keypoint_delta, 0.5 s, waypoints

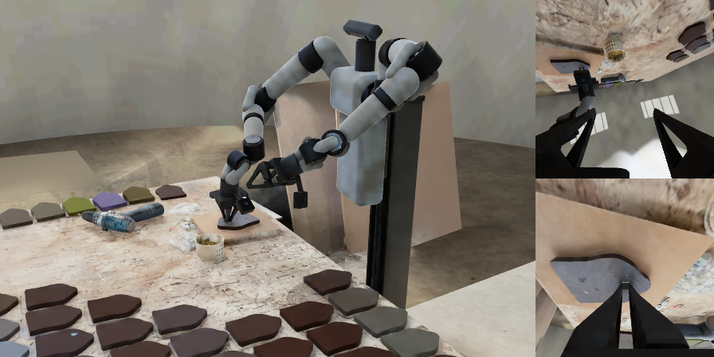R -122 782 1786, -8 99 13, -81 2 -58, 10. L -21 585 1563, -78 55 28, -48 -26 -84, 90. Camera 824, 0 34 94, 100 0 0

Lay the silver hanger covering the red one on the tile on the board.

R496499502515499510485500489 L500500500498499497502502504
